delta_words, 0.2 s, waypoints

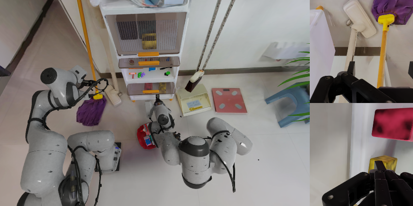R 3 1004 581, -10 59 80, -7 -80 59, 0. L -440 737 531, -2 87 49, -100 0 -4, 89. Camera 1136, -1 88 47, 100 2 0

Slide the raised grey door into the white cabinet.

R left 4 up 67 near 56 tipaway 5 cw 3
